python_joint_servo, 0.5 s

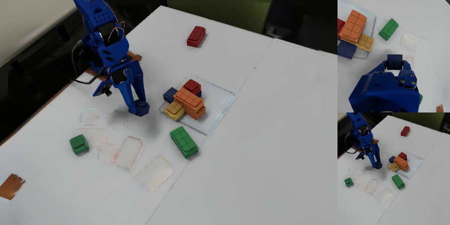R joints 26 -39 62 24 -40, 192 -98 70, 63 -29 -72, 17 -86 49, 30. Camera 515 -321 536, -44 41 -80, 78 62 -11
arm.servo_j([0.451, -0.682, 1.081, 0.422, -0.707])
arm.gripper.move(0.030)

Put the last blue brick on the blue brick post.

arm.servo_j([0.200, -0.785, 1.063, 0.574, -1.208])
arm.gripper.move(0.000)
